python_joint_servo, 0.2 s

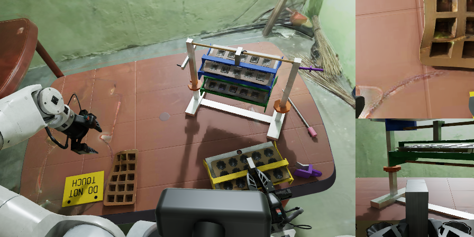R joints 40 56 -110 -129 5 -19 -20, 285 -103 123, 95 31 -4, 31 -95 -2, 14. L joints -52 -30 86 -84 -43 -7 -55, 388 426 116, 5 -23 -97, -100 -8 -4, 82. Camera -4 -11 851, 54 17 -82, 9 -99 -14
right.servo_j([0.690, 0.969, -1.922, -2.248, 0.085, -0.330, -0.354])
right.gripper.move(0.014)
left.servo_j([-0.902, -0.525, 1.509, -1.469, -0.750, -0.128, -0.955])
left.gripper.move(0.082)

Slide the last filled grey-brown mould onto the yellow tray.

right.servo_j([0.881, 1.028, -2.047, -2.180, 0.094, -0.239, -0.460])
right.gripper.move(0.000)
